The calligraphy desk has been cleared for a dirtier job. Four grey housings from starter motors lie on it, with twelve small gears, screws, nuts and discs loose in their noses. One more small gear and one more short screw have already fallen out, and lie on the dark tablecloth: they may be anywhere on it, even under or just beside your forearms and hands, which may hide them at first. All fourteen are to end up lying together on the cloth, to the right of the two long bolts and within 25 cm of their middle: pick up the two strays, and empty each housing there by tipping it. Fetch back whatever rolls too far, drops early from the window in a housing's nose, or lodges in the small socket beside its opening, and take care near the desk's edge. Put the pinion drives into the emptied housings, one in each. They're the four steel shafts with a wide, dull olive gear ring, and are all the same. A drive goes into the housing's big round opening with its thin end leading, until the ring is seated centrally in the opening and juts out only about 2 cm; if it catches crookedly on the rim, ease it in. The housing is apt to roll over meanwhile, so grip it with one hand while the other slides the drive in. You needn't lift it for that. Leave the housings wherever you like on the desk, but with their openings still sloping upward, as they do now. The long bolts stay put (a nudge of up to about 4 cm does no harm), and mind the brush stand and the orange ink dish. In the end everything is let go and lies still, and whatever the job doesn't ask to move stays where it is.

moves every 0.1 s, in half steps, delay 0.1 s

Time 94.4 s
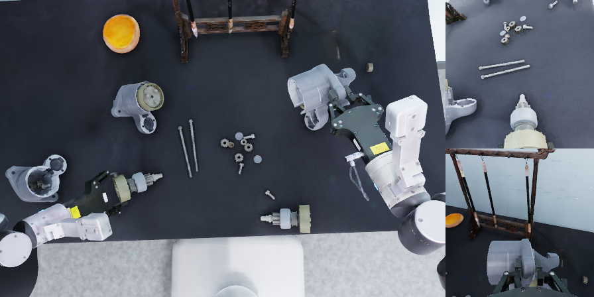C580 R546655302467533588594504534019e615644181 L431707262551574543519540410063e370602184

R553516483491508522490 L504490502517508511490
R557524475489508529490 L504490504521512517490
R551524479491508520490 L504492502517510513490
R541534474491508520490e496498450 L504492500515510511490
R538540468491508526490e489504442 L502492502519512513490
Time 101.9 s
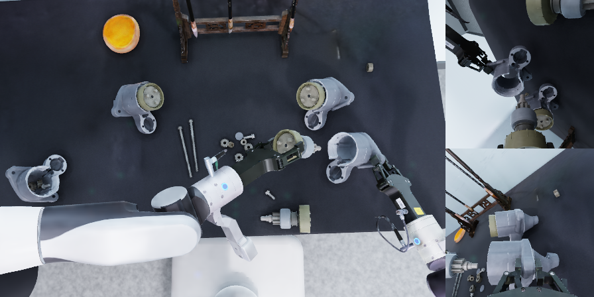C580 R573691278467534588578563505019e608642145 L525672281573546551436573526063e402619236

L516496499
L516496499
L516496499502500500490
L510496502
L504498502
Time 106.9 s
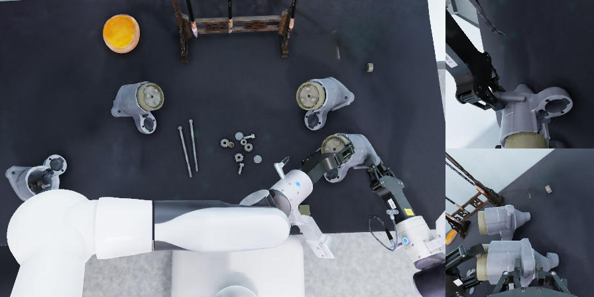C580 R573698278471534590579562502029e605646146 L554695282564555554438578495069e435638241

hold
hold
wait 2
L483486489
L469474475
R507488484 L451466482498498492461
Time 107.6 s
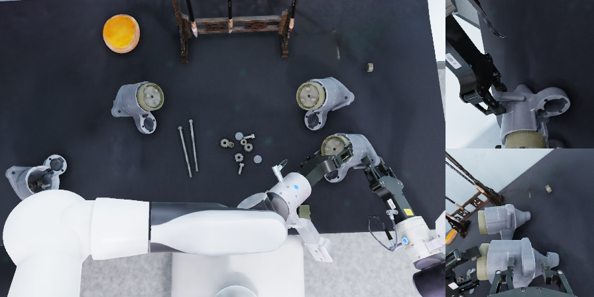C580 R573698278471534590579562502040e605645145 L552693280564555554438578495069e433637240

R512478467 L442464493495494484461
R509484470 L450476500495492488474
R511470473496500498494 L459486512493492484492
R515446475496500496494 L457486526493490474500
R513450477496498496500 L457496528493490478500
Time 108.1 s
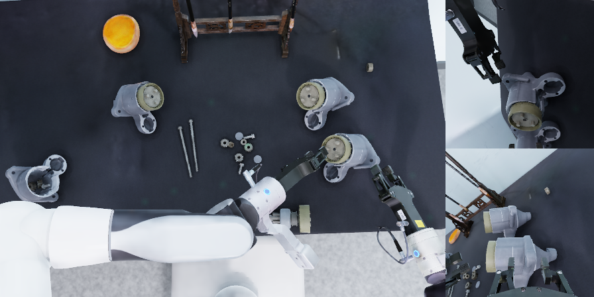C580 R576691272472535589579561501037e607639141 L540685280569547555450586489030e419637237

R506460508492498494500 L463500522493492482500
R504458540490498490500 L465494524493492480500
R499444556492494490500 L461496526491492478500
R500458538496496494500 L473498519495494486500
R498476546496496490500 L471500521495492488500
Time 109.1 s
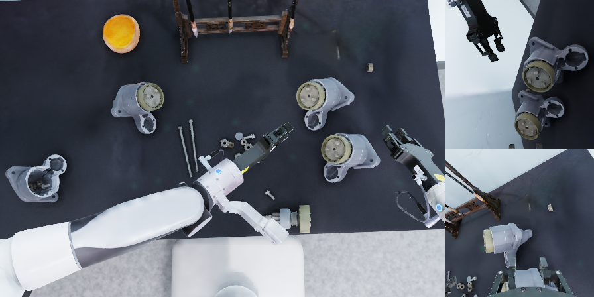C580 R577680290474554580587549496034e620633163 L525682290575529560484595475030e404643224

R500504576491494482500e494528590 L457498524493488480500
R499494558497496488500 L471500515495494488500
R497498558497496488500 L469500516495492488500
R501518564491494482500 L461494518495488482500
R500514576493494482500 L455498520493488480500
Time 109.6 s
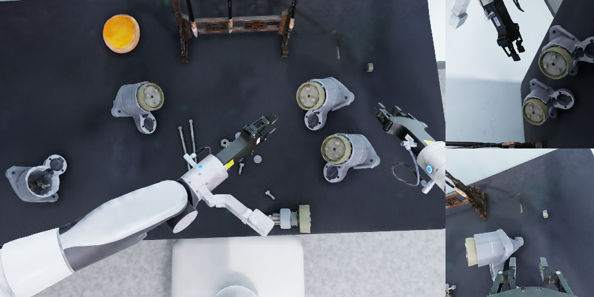C580 R577685304479565573594535497034e618639180 L517680295574520565501595470030e400644219

R499502554497496488500 L469500514495492488500
R502512548497498488500 L465500514495490488500
R511536552493498480500 L457496514495486482500
R505540558493496480500 L451498514495486482500
R500522542495496488500 L466502508495490488500
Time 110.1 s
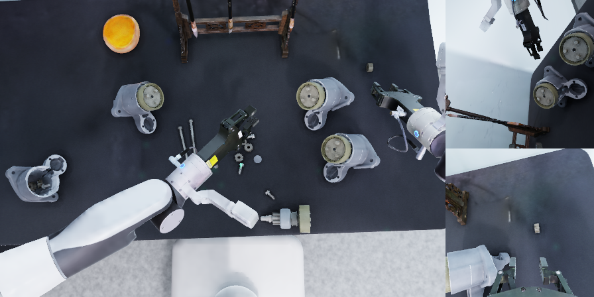C580 R579692318488572568598519498034e611644196 L507679298569512571519592467030e397645214

R504528536496498490500 L462502508496488490500
R512548539497500484500 L454498508495484486500
R510558540495498484500 L448498507495484484500
R503538528496498490500 L464500504497490488500
R505530526498500490500 L454500500497484488500e490508468
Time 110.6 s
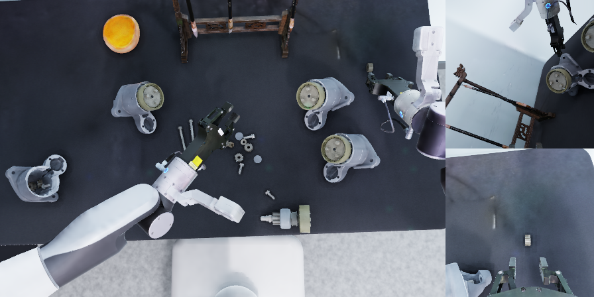C580 R582703327496576565600506500034e604646208 L497678300561506579534588467030e394646208

R507540530497500488500 L434498501495476484500e486510459
R503536522498500492500 L446504497493482486500
R501514512 L444504495493480488500
R500502504 L434500495495474486500
L444504493495480488500
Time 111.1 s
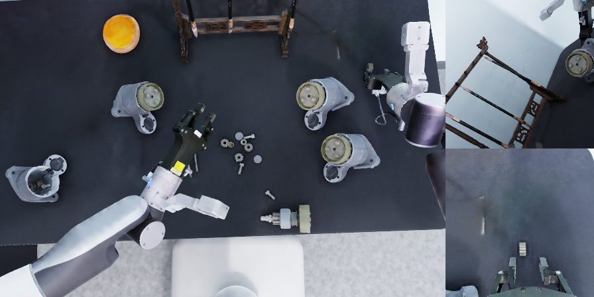C580 R584709332501577564600500499034e600646213 L482678300546503589550582472030e391647200

L444504493495480488500
L432500493495476486500
L444502493495480488500
L442502495495480488500
L432500493495476486500
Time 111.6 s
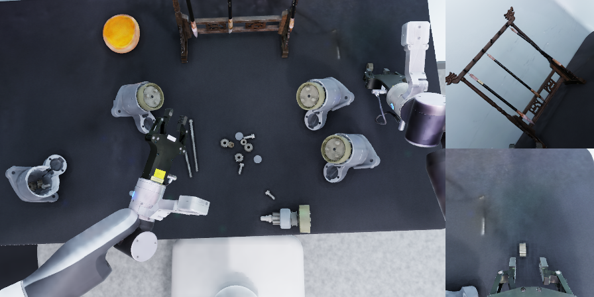C580 R583709332501577564600500499034e599646213 L467678298528502596564574480030e388647193

L444502495495480488500
L446502493495480488500
L431500491495474486500
L443502491496478490500
L445502487496478492500
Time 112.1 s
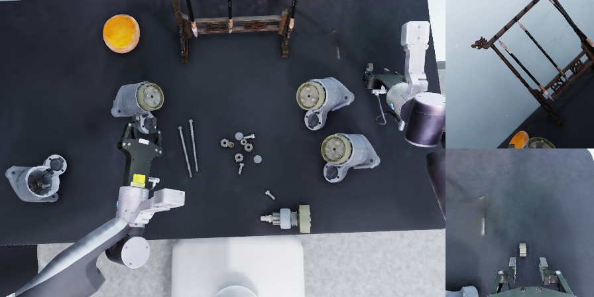C580 R583709332501577564600500499034e599646213 L451678296507504600576565492030e387646188

L435502483494474490500
L449504486496480492500
L449502482496478494500e505508474
L437504475494470492500
L453506478496476492500
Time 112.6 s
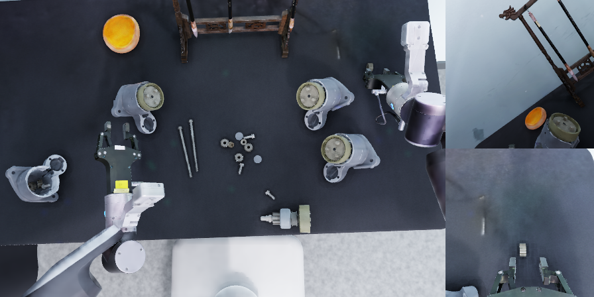C580 R583709332501577564600500499034e599646213 L435679292486508599580560507030e386647182

L457506476496476496500
L444508467494470498500
L461506474496478498500e518520463
L461506472496478498500e528526455
L448512458492468498500
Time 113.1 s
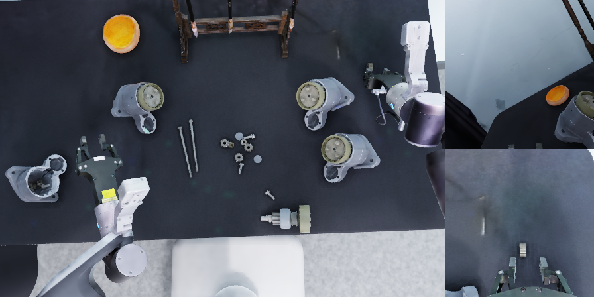C580 R583709332501577564600500499034e599646213 L423680285464512592578559523030e390650176

L462510468494476498500
L466508468496478500500
L452508456492470504500e550532448
L466510468494478500500e553532445
L462514462494476498500
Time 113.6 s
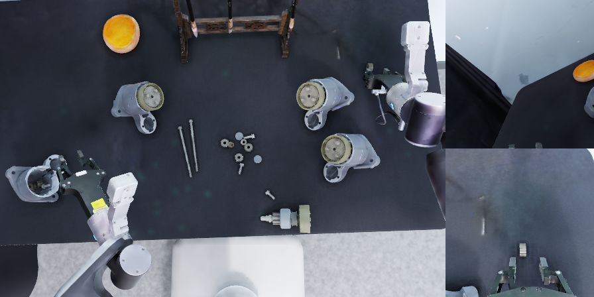C580 R583709332501577564600500499034e599646213 L411681276443516580569562537030e398656166

L452510454492470502500
L466510466494478502500e552524465
L471508473496480502500e558524463
L466514466494478500500
L471510471496480500500
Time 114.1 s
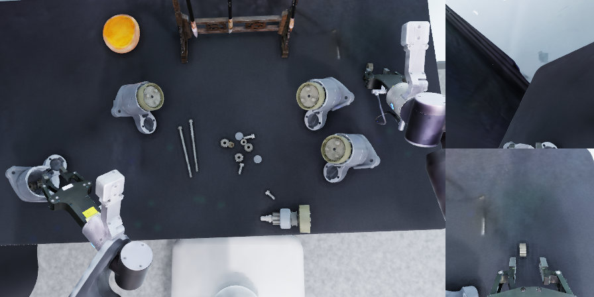C580 R583709332501577564600500499034e599646213 L402683267427518566559566547030e409661158

L475508477496484500500e547514480
L485506487498490500500e549514478
L487508485498490498500
L487506487496492500500
L487504487498492500500e537508486
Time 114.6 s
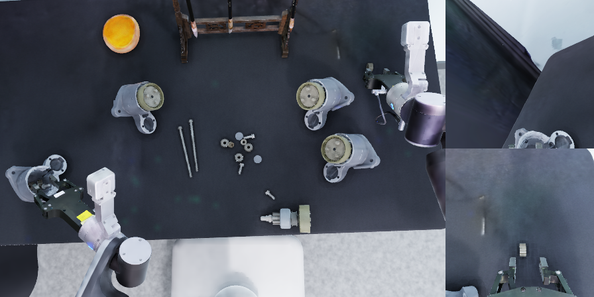C580 R583709332501577564600500499034e599646213 L397684263420519557553567552030e418664154

L487506489498492500500e547508484
L487510485496490498500
L487506487498492500500
L492504492
L496504496e532504490
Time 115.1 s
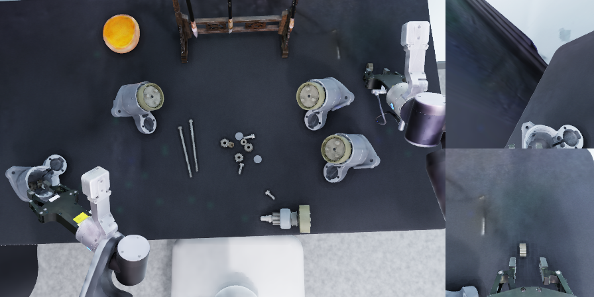C580 R583709332501577564600500499034e599646213 L394685260417519552549569554030e425665152

Le532504492
L500506494
hold
hold
hold
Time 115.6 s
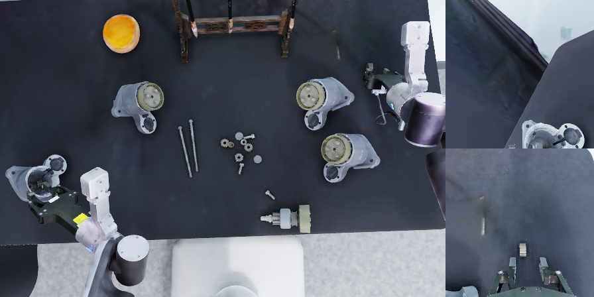C580 R583709332501577564600500499034e599646214 L394685259416519551549569554030e428666151

hold
R495512518 L474514507
R490524537 L449528513
R488520533 L452522510e500502506
R493516520 L462516508e510504504
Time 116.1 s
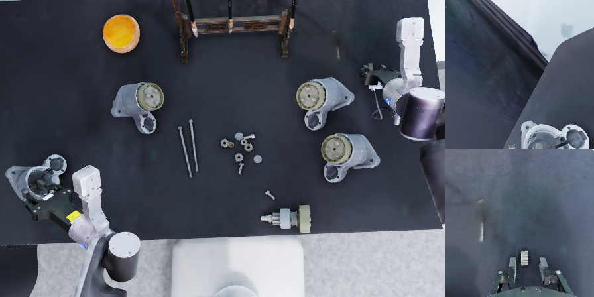C580 R582713336501577564600499499034e596646217 L388688261417519552549569554030e426666151

R499522512 L466520506
R498516506 L478510503
R498504502 L492502502
R500498502500500500466 L498500502500500500470
R500500500500500500466 L498500500500500500470
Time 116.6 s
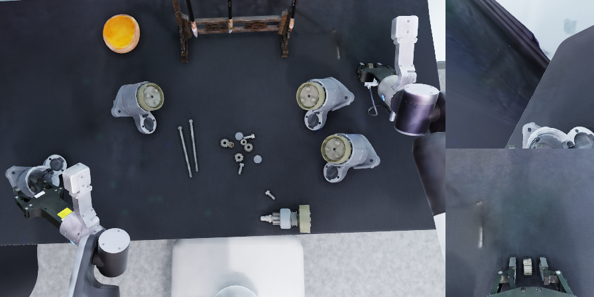C580 R582716339501577564600499499028e593646220 L383691262416519551549569554024e427666152

R500500500500500500479 L498500500500500500483
R500500498500500500491 L500498502500500500492
R500500500500500500491 L500498502500500500492
R500500500500500500491 L500498500500500500492
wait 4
R500478500 L500470502
R500456500 L502442504
R502452502 L513430521504508500492
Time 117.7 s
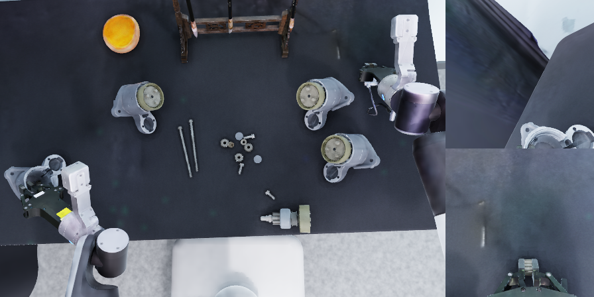C580 R581713338501577563600499500010e593645220 L383689262417521551549569553009e426666152

R504458502 L526442537504518498492
R502462502 L532444542502520498492
R502474504 L521460529502512498492
R502488504 L524460533504514498492
L530458543502520498492
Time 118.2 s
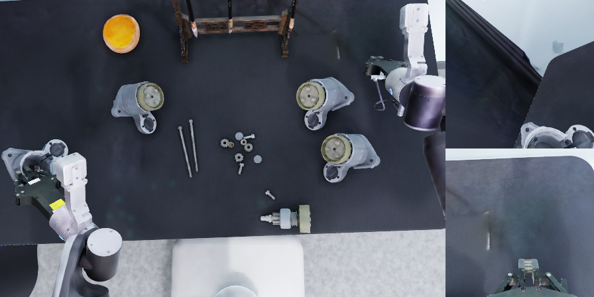C580 R582705339501577564600499500010e596644219 L389677270425523562558567546009e421665154

L534448548504522498492
L524462533504514498492
L528464533504514498492
L536460542502520498492
L542450550502524498492
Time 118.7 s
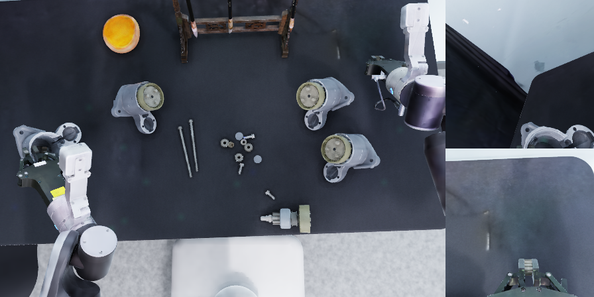C580 R582705339501577564600499499010e596644219 L398669280437525573567565536009e414664159

L526464533502516500492
L528468531502518502492
L542470540500524500492
L544462542500524500492
L546464542500526502492
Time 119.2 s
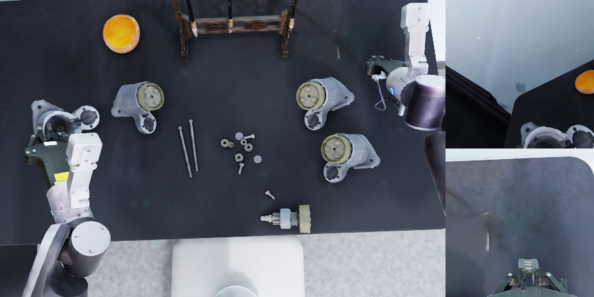C580 R582705339501577564600499499010e596644219 L408662290453528584574564520009e405661166

L552468544500528502492
L544472538500524502492
L544472538498524502492
L550472542498528504492
L538474532500522504492
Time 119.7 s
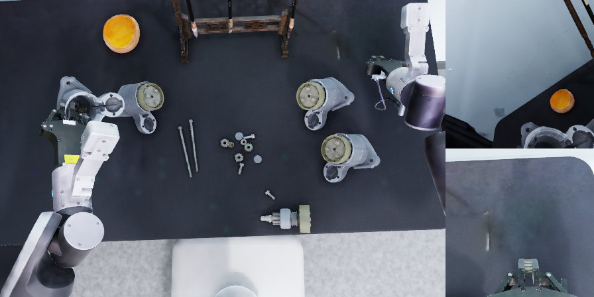C580 R582705339501577564600499499010e596644219 L421657299475531592576565499009e396656176

L538482530496524506492
L550488534490532508492
L548486534491534512492e449434555
L544486530491532514492e453432554
L537492526489530517492
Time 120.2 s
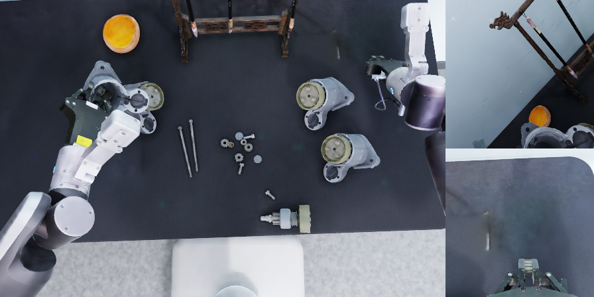C580 R582705339501577564600499499010e596644219 L435656306499539592568568472009e385644188

L533490526489530517492
L519490523487528519492
L509490520485524521492
L497490516483522521492
L493490514481520521492
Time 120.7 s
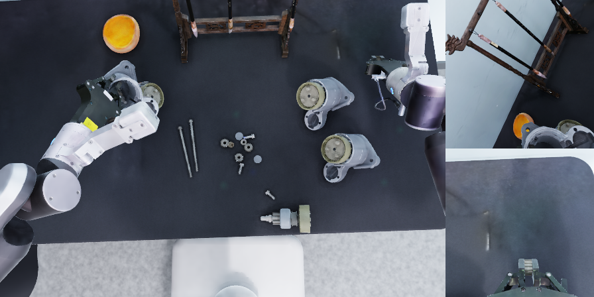C580 R582705339501577564600499499010e596644219 L443658310516556581546569443009e379630199

L481494513481516525492
L476498509481516525492
L460510506477510523492
L446520503475504523492
L444530501477502523492
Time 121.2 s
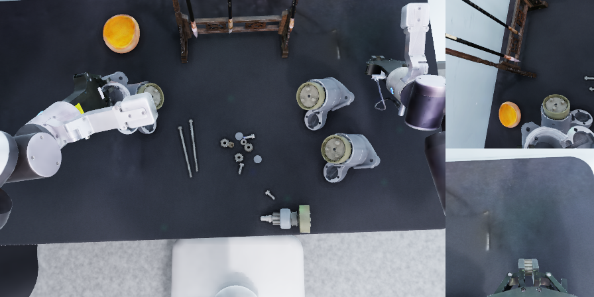C580 R582705339501577564600499499010e596644219 L436663309513577563521560423009e378620207

L448534499477502523492
L466524500485500515492
L468524502489498511492
L462542494485496513492
L456552492483496513492
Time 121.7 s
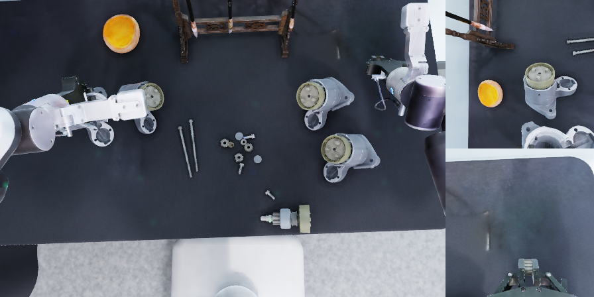C580 R582705339501577564600499499010e596644219 L424672307499588548512547413009e379616212

L476528497490498506492
L476528497492496506492e503486512
L470540493488494509492e505486514
L464542494489494511492
L474532497492496506492
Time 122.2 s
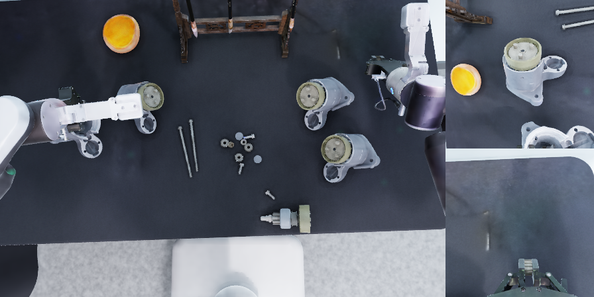C580 R582705339501577564600499499010e596644219 L416683304490593536512537408009e380615214

L486522499494498504492
L488518499494498504492
L488518499496498502492
L488514501496498502492e502486508
L490514498496498502492e502484510
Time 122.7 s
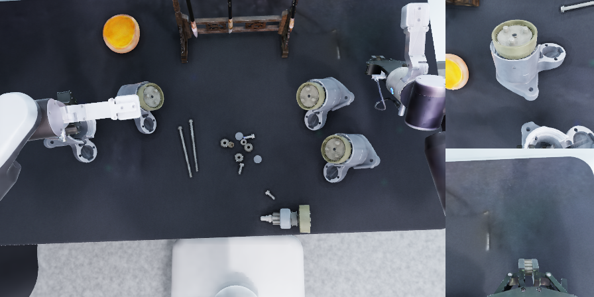C580 R582705339501577564600499499010e596644219 L412690302486594531513532406009e381615216

L490504504498498504492
L492506502
L492508502498498502492
L490510500
L496506502
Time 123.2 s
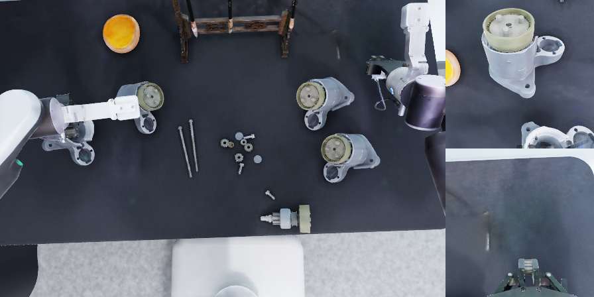C580 R582705339501577564600499499010e596644219 L409692302484595528513530406009e382614217

Le502492506
Le502490506
L498496504
L498496504
L498498504
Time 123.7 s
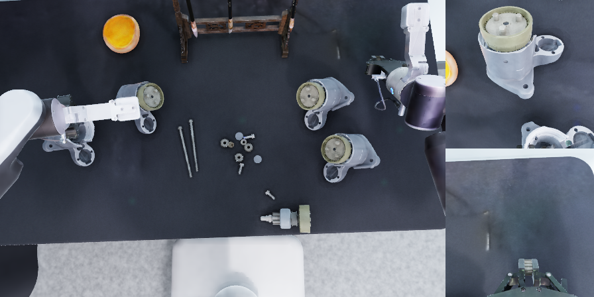C580 R582705339501577564600499499010e596644219 L409693302484595528513530405009e382613217

hold
hold
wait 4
R492476492500498500491 L502518498498500504492
R483450487500494500491 L502536498496502506492
R479436487500492500491 L504534496
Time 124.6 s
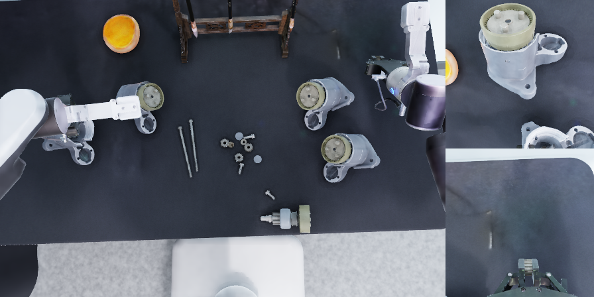C580 R580701338500577564600500501010e597643218 L409695302482594527513530405009e382613218

R481436485500494500491 L500520496
R479434485502494500491 L500514498
R469442477502492500491 L500508498
R460452470500492500491 L502504498
R456456468500492500491e518488491
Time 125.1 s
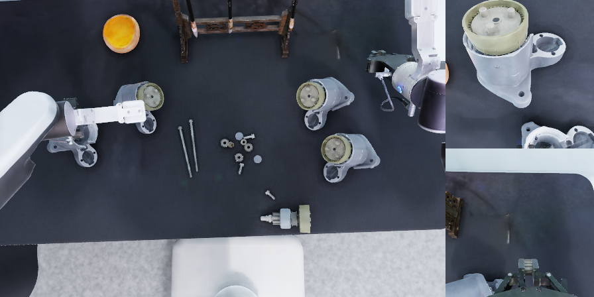C580 R574685333496577564600499507010e601642216 L409699302481594527512529405009e384615219

R452472464500494500491e519488489 L500502498500500500522e500488504
R452486460502494496491 L500502498500500500522e500488504
R442494457500492498491 L498500500500500500517
R442500455500492500491 L500506496
R440502455500494502491e510498490 L500506496
